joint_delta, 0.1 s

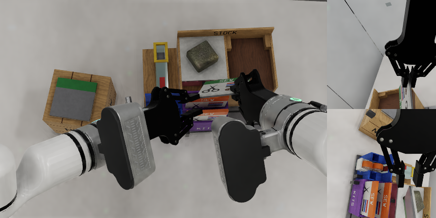R joints 74 53 -146 -122 65 57 -11, 386 -98 262, 50 24 -83, 80 24 55, 6. L joints -47 -69 148 121 -12 -27 -30, 363 -26 255, 48 -72 -50, -85 -23 -48, 18. Camera 165 10 905, 28 1 -96, 5 -100 0

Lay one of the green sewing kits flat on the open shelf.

R354518473409201487602494 L478581506502444579493501
